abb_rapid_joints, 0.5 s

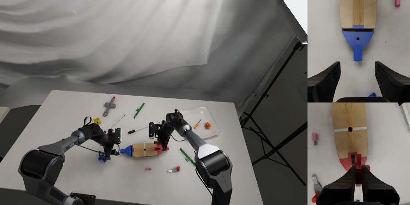R joints 29 114 -87 15 63 -72, 336 -55 105, -2 25 -97, 100 7 0, 8. L joints -9 97 -50 -32 46 92, 285 171 69, 6 -41 -91, -99 -17 1, 57. Camera -70 -37 919, 64 3 -77, 9 -100 3
T_ROB_R: MoveAbsJ [28.5,113.8,-87.1,15.1,62.6,-72.5], vmax, fine, tool0;
T_ROB_R: g_MoveTo 7.5;
T_ROB_L: MoveAbsJ [-8.8,97.3,-50.1,-32.2,46.2,91.9], vmax, fine, tool0;
T_ROB_L: g_MoveTo 57.1;

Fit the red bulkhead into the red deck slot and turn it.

T_ROB_R: MoveAbsJ [28.7,112.5,-85.8,17.4,64.1,-79.2], vmax, fine, tool0;
T_ROB_R: g_MoveTo 0.0;
T_ROB_L: g_MoveTo 56.3;
